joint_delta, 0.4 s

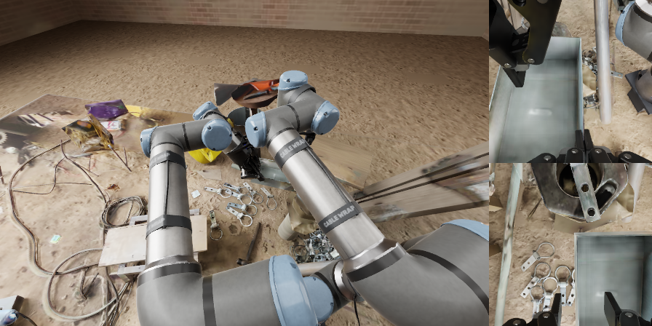R joints 293 -78 -92 -100 90 134, 417 -127 528, 0 -1 -100, -93 36 0, 44. L joints -79 -78 -99 -114 60 126, 360 -42 501, -20 -55 -81, -94 34 0, 4. Camera -114 27 1090, 68 -2 -73, -5 -100 -3

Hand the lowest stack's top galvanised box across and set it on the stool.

R496557594349500650501 L500500500500500500496
